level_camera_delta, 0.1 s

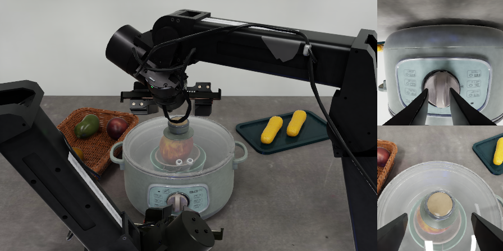R -26 342 648, 6 70 71, 100 -2 -7, 67. L -21 494 538, 11 26 96, -99 -1 12, 19. Camera 581, 0 50 86, 100 0 0

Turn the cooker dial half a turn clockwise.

R500500500500500500502 L498496493496500502501
